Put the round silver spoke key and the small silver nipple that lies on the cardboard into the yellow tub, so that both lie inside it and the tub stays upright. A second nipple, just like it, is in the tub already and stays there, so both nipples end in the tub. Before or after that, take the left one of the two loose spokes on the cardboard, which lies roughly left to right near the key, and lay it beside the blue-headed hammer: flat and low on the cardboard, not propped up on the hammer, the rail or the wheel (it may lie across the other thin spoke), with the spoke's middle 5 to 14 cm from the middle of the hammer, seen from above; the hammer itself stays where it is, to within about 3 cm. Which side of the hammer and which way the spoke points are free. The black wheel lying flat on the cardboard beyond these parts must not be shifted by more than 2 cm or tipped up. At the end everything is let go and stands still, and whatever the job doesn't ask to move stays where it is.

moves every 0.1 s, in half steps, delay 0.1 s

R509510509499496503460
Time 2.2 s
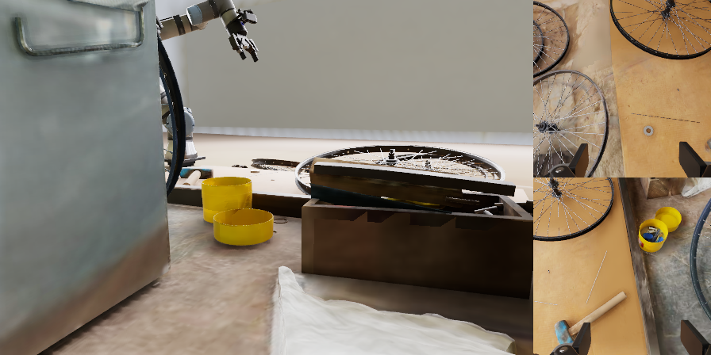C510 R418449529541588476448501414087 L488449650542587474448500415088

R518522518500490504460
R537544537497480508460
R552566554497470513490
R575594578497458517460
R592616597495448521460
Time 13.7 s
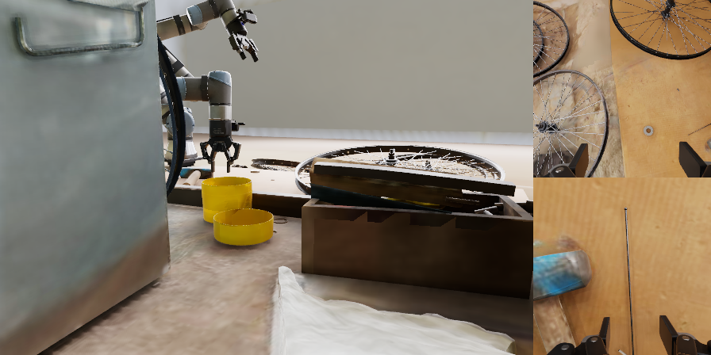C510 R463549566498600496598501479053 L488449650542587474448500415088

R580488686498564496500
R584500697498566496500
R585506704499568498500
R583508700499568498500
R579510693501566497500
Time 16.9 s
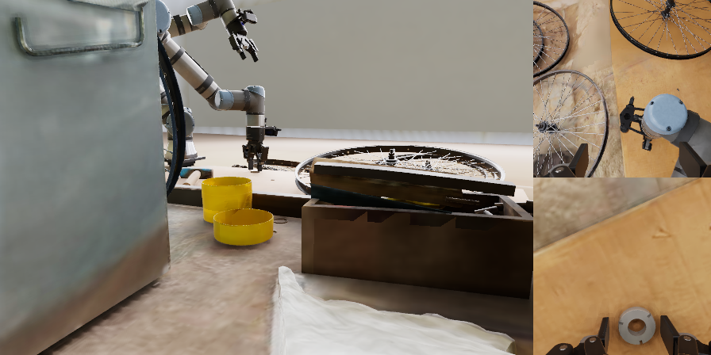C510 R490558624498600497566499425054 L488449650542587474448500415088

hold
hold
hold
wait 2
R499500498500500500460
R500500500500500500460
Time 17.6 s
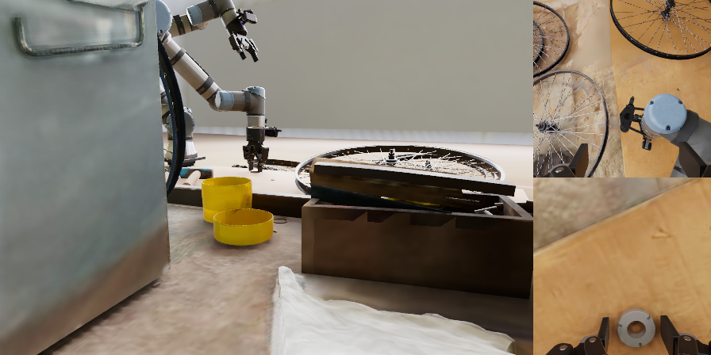C510 R490559624498600497566499425054 L488449650542587474448500415088

R500500500500500500460
hold
R499492498500500500460
R498486496500500500464
R499472494500500500464
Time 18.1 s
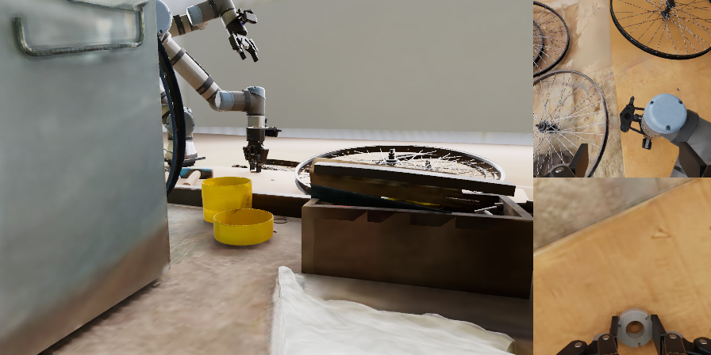C510 R490559624498600497566499425035 L488449650542587474448500415088

R499458494500500500464
R501458493
R499460494
R500470496
R501480497
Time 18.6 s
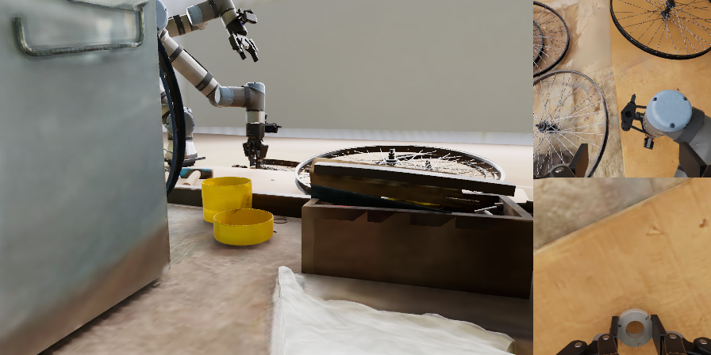C510 R489554623498600497566499425035 L488449650542587474448500415088

R502488499
R502492499
R500494500
R500496500
R500496500
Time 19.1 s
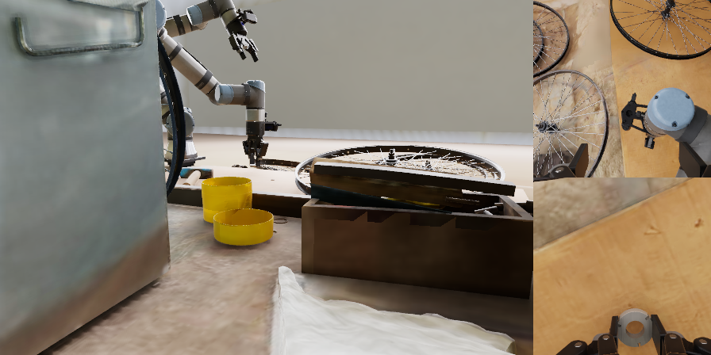C510 R489553623498600497566499425035 L488449650542587474448500415088

hold
hold
hold
R500488491
R499474485
R498444465
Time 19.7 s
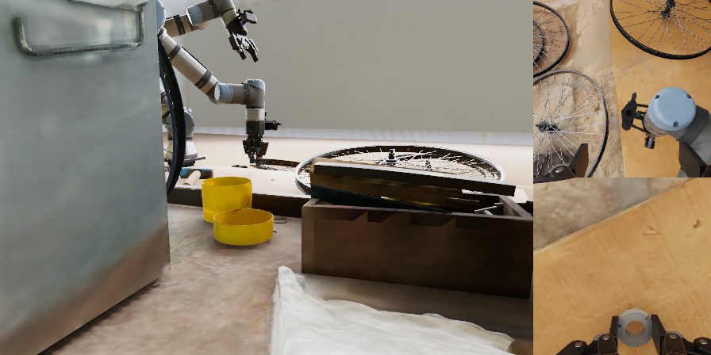C510 R489552622498600497566499425035 L488449650542587474448500415088

R497420450
R495394415500502500490
R492376387499504498490
R490386351499510498490
R488402325499516498490
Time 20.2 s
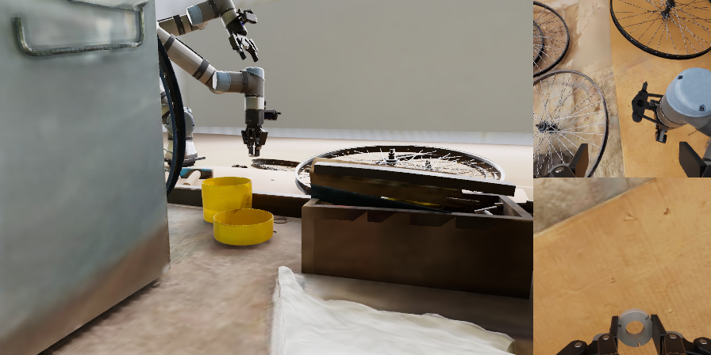C510 R489540613498600497565499424035 L488449650542587474448500415088

R486432303500520500490
R486456290502524499490
R484476282502526499490
R482486278502526499490
R481494276502526499490
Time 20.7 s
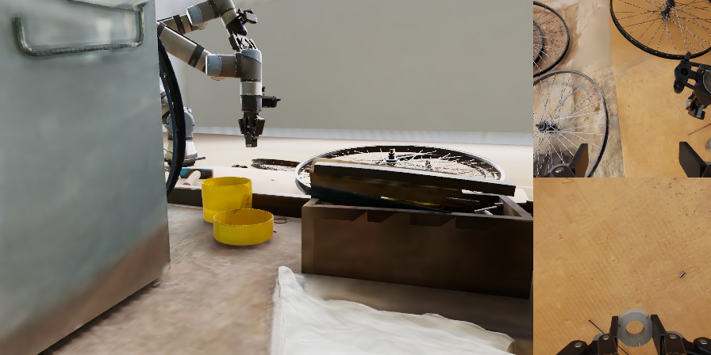C510 R487529584499600497557499418035 L488449650542587474448500415088

R481496276502526499490
R481496276502526499490
R481498276502526499490
R481500276502526499490
R483500276502526499490
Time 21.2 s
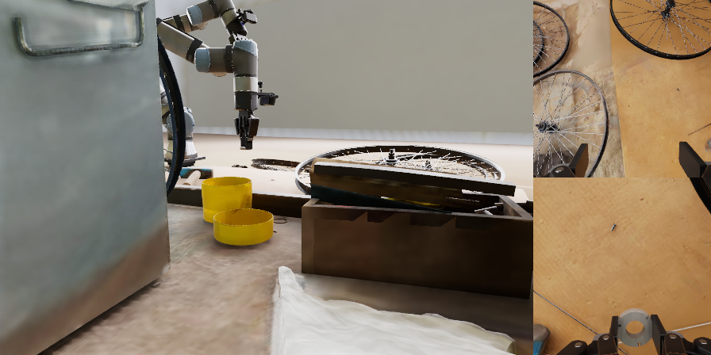C510 R485528550499600498545499411035 L488449650542587474448500415088

R483500276502526499490
R483500276500526500490
R483502276500526500490
R483502276500526500490
R482502274502526499490
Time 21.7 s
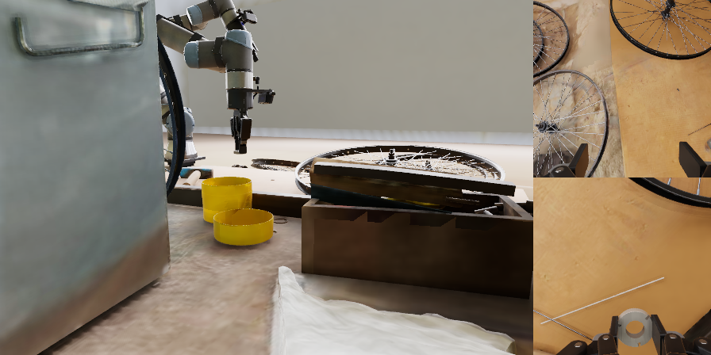C510 R482527517499600499533499405035 L488449650542587474448500415088

R482502274502526499490
R482502283502524499490
R483502289502522499490
R483510311502516499490
R486516330500510500490
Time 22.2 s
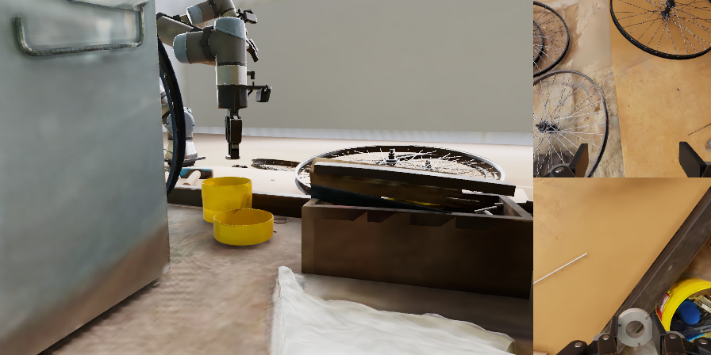C510 R480527484500600500520500402035 L488449650542587474448500415088

R487526363
R492534390
R493534423
R496532448
R498524470
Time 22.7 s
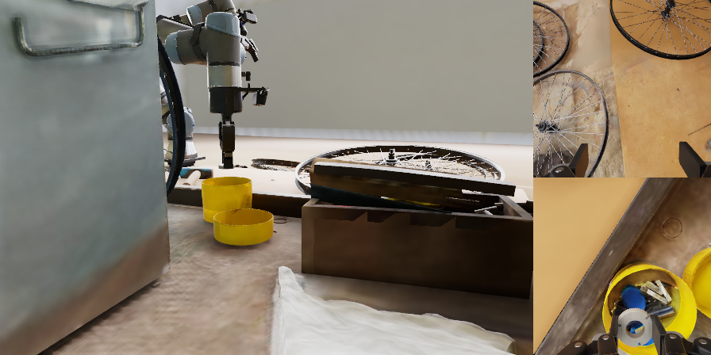C510 R478530464500600500517500401035 L488449650542587474448500415088

R498516483
R500512491
R500508496
R501506497
R501506497
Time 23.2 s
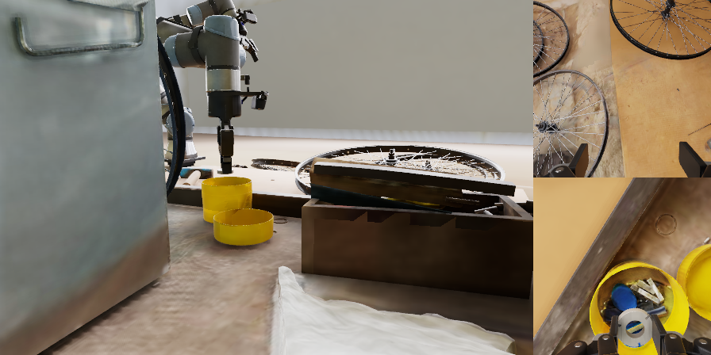C510 R478532461500600500517500401035 L488449650542587474448500415088

R502504499
R500504500
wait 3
R502508499
R503516496
R504534496
R506550495
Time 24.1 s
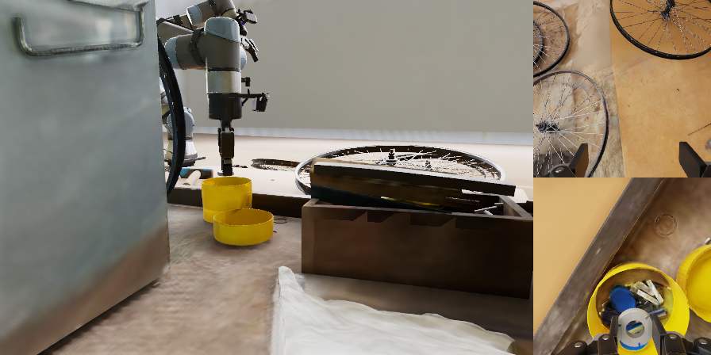C510 R478533461500600500517500401035 L488449650542587474448500415088

R504554496
R503554496
R501544497
R499534498
R500522500
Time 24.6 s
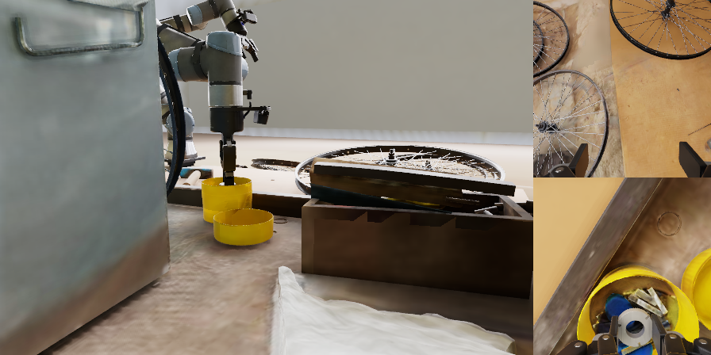C510 R479540460500600500517500401035 L488449650542587474448500415088

R500512500
R500506500
hold
hold
hold
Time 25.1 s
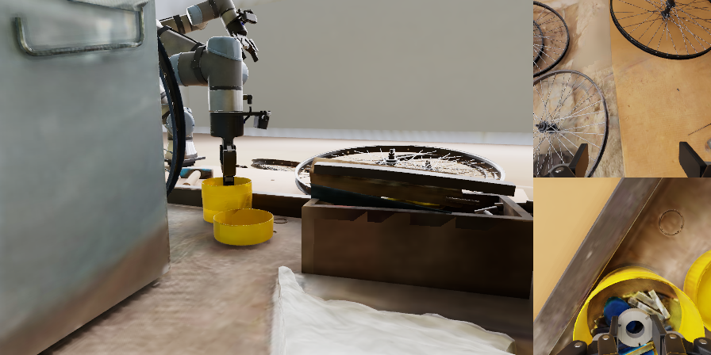C510 R479543460500600500517500401035 L488449650542587474448500415088

hold
R500500500500500500514
R500500500500500500510
R500484500500500500510
R498466501500500500510
R500432509500500500508
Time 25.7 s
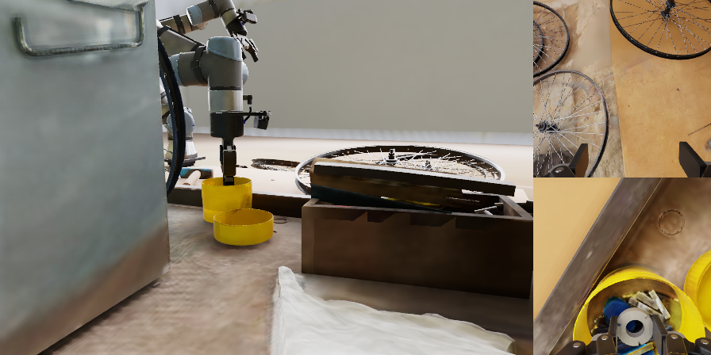C510 R479543460500600500517500401042 L488449650542587474448500415088

R504398516
R516400568499504498500
R529416620499508498500
R540444668499512498500
R544470699498514501500
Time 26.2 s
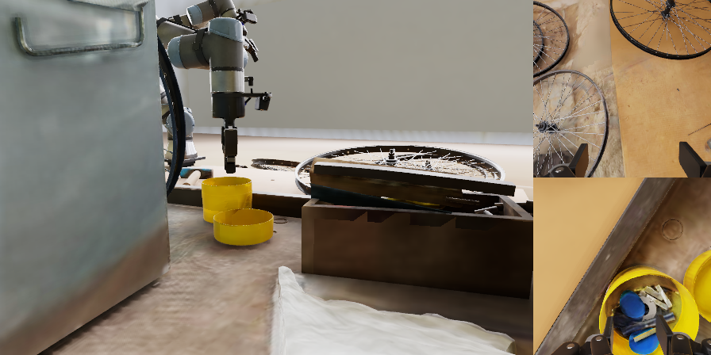C510 R480531467500600500516500401045 L488449650542587474448500415088

R549488717498516501500
R550498723498516501500
R550502728498516501500
R551504730497516499500
R549506731497516499500
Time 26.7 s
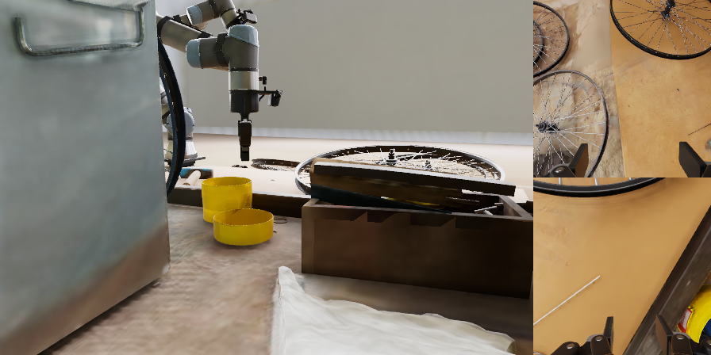C510 R488530498499600499508499400045 L488449650542587474448500415088

R549506731497516499500
R549506731497516499500
R549506731498516501500
R549512731498516501500
R549516731498516501500
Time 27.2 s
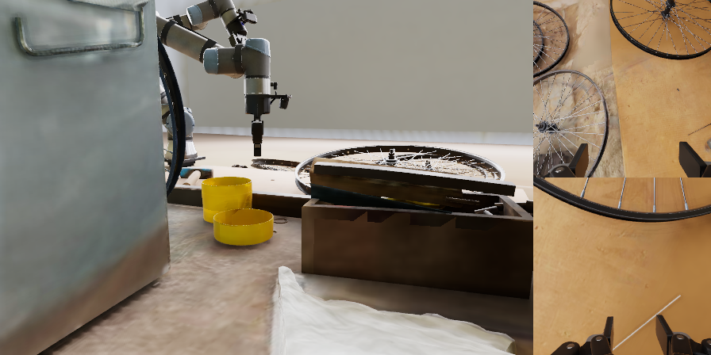C510 R495531533499600498499498400045 L488449650542587474448500415088

R546538716497516499500
R544556702497516499500
R535582662497512499500
R526602628498508501500
R517602588
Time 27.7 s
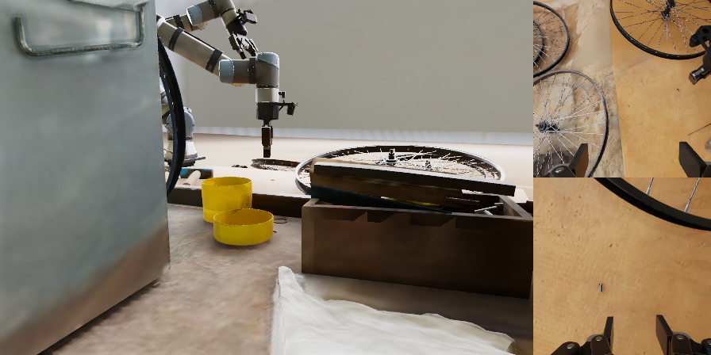C510 R502538563498600497491497400045 L488449650542587474448500415088

R511598557
R506576535
R503556519
R503536510
R501520506
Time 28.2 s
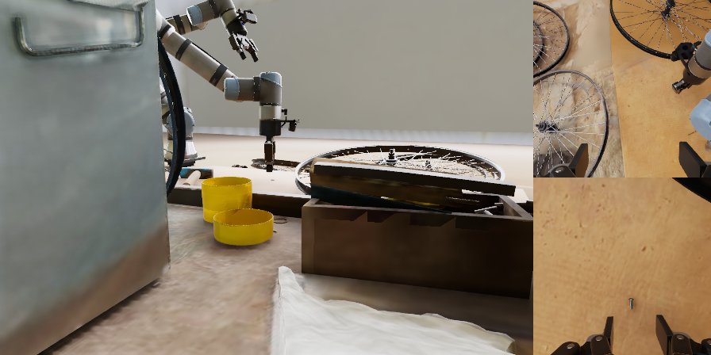C510 R504551572498600497490496401045 L488449650542587474448500415088

R502510504
R502504504
hold
hold
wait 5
R508506498500498500478
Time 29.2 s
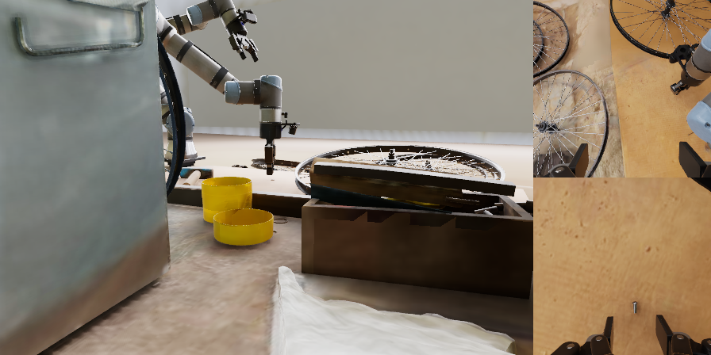C510 R504553573498600497490496401045 L488449650542587474448500415088

R514514497500496500478
R516522496500494500478
R515530495500494500490
R511528495500496500491
R506524495
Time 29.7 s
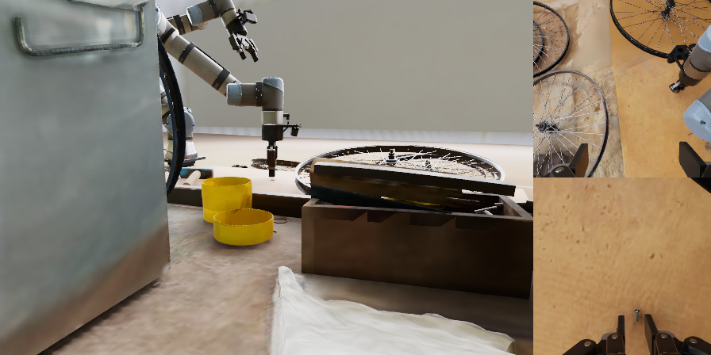C510 R506555573498600497492496400023 L488449650542587474448500415088

R503518496
R501510497
R501506497
R501504497
hold
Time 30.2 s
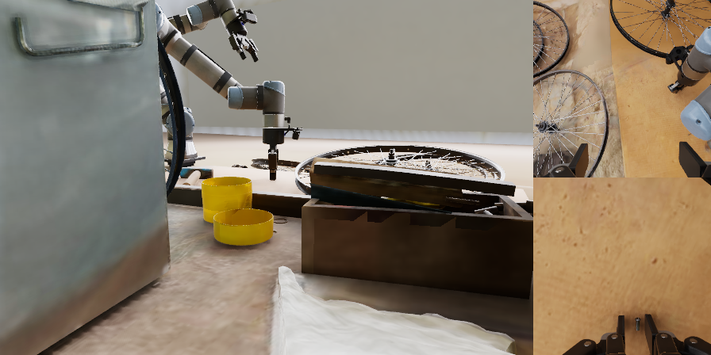C510 R507557572498600496493496400023 L488449650542587474448500415088

hold
hold
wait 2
R500498500500500500476
R498500501500500500476
R498500501500500500476
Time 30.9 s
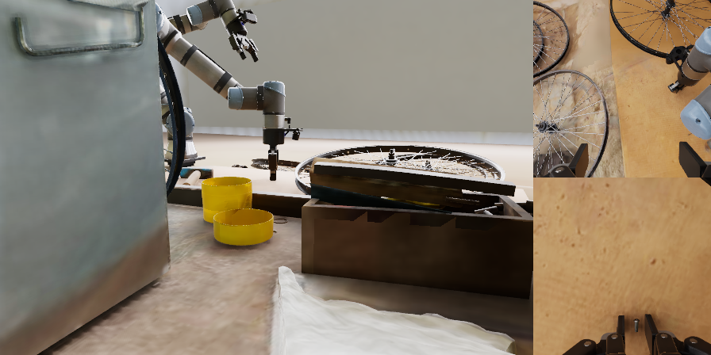C510 R507558572498600496493496400023 L488449650542587474448500415088

hold
R499492498500500500490
R498486496
R497472495
R498460492
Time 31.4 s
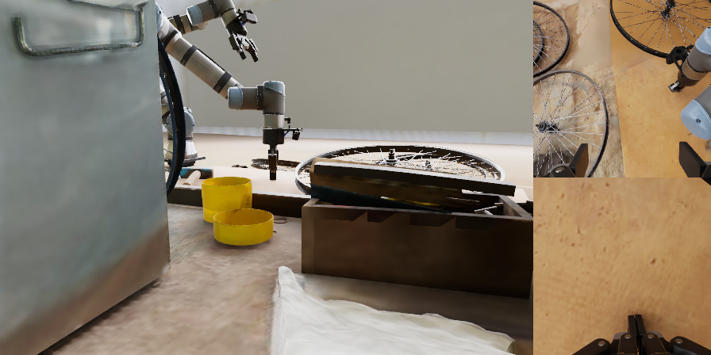C510 R506557572498600496493496400004 L488449650542587474448500415088

R499458494
R499460494
R500470496
R501480497
R501488497
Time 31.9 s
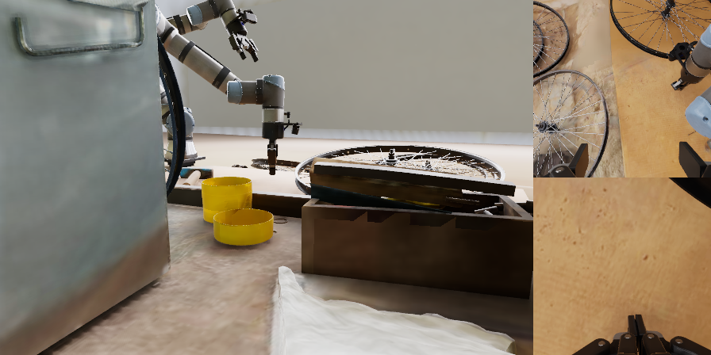C510 R506552571498600496493496400004 L488449650542587474448500415088

R502492499
R502494499
hold
hold
hold
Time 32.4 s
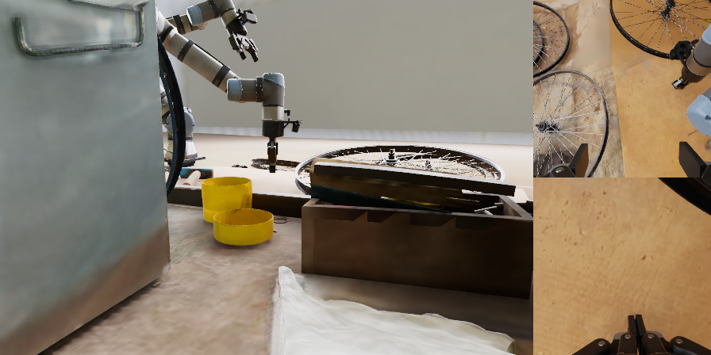C510 R506551571498600496493496400004 L488449650542587474448500415088

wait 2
R498490492
R496476484
R492448466
R488424450
R478400417
R470384387
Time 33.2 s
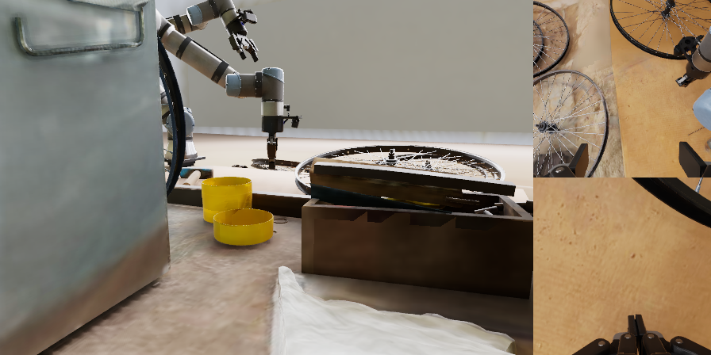C510 R505546567498600496493496400004 L488449650542587474448500415088

R463394355502500499496
R457408331
R453436313
R449460302504500498496
R448476295
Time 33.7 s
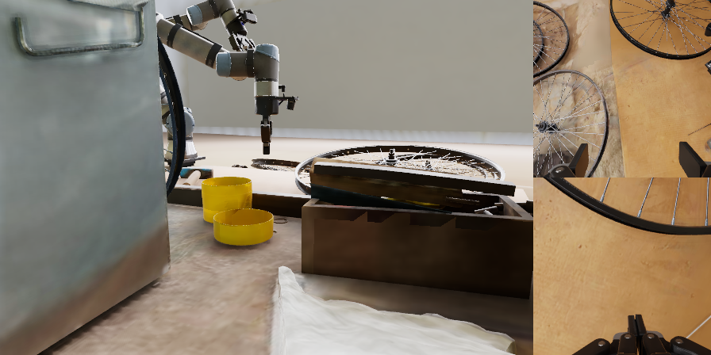C510 R500531546498600497493497400004 L488449650542587474448500415088

R447486292
R447492292
R446498290502500499496
R446500290
R446500290504500498496
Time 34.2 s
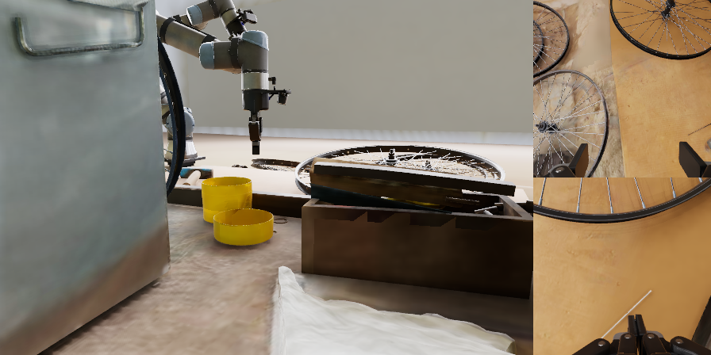C510 R493528514499600498493498400004 L488449650542587474448500415088

R446500290
R446500290
R447502298
R449502306
R455520330
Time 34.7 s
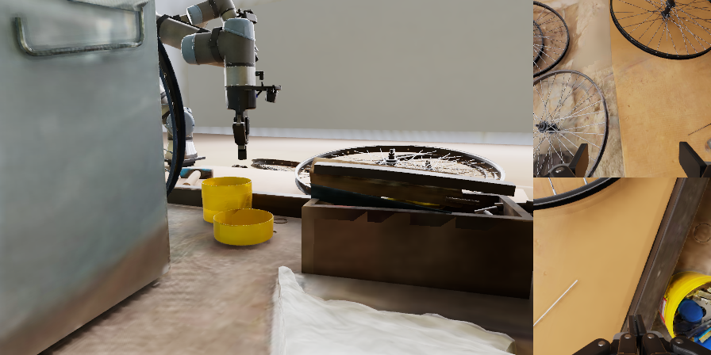C510 R485528483500600499493499400004 L488449650542587474448500415088

R460538350
R469562390
R479580423
R487582453
R494580474
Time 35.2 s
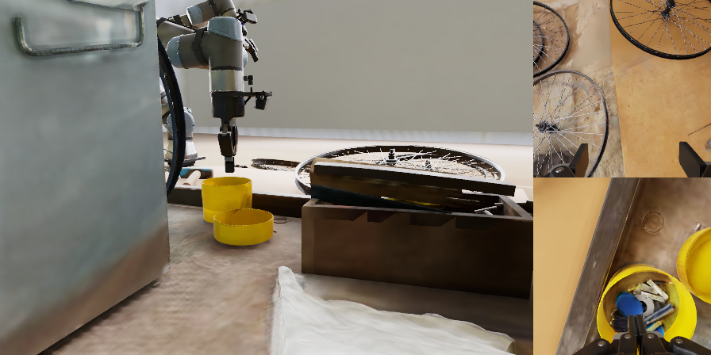C510 R480533462500600499493499400004 L488449650542587474448500415088

R496564488
R496552497
R497536499
R498524501
R498516501
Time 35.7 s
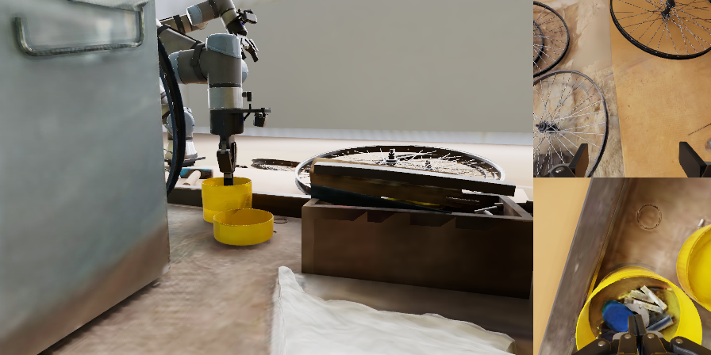C510 R479541460501600499493499400004 L488449650542587474448500415088

R498512501
R498508501
R498506501
R498504501
hold
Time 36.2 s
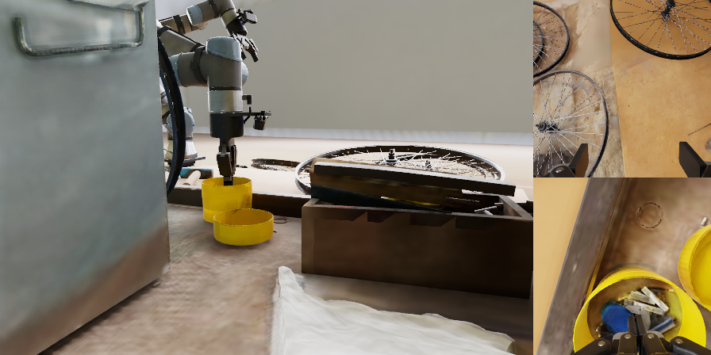C510 R479543460500600500493500400004 L488449650542587474448500415088

hold
hold
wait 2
R500498500502500499540
R500498500502500499540
R500486500502500499540
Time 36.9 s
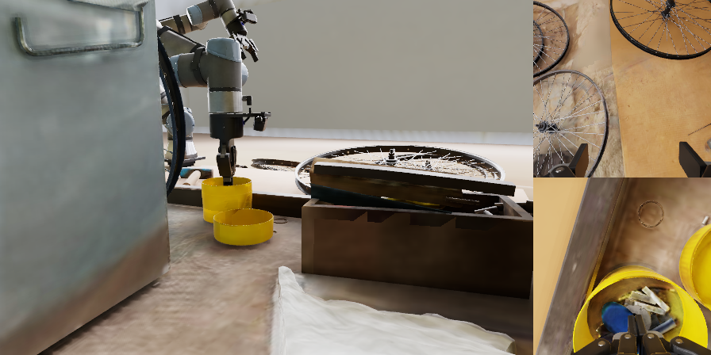C510 R479543460500600500493500400004 L488449650542587474448500415088

R502474499500500500540
R502446499500500500540
R502420499500500500529
R493390499500500500516
R482370500500500500516
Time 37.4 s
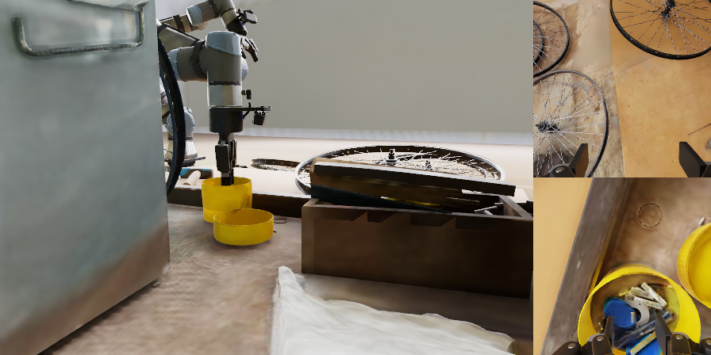C510 R479539460500600501493501400049 L488449650542587474448500415088

R470370502500500500505
R459376503
R456396502
R456414502
R465438502
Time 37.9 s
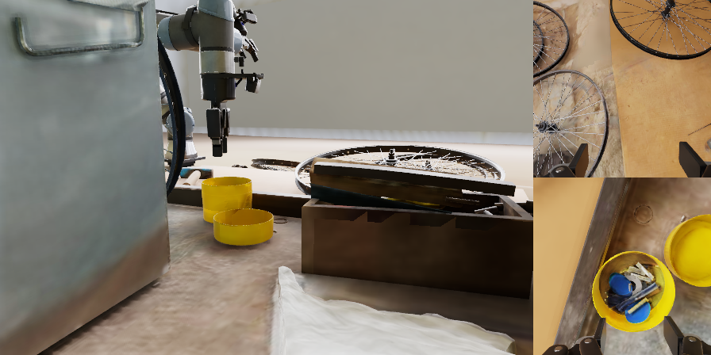C510 R474521460500600501493501400059 L488449650542587474448500415088

R474456502
R483474502
R489484501
R494490501
R498494501
